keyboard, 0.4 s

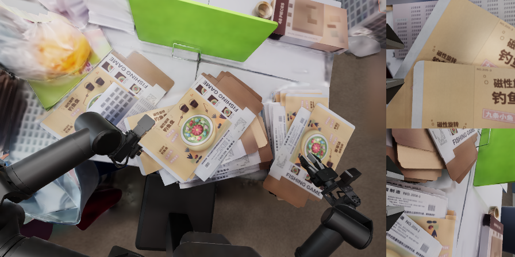R 630 722 -28, -22 58 78, 97 4 24, 35. L -120 799 18, 0 100 0, 79 0 -62, 40. Camera 939, 16 98 13, 99 -17 0

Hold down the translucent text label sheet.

L> a85 f32 w13 q1 x11
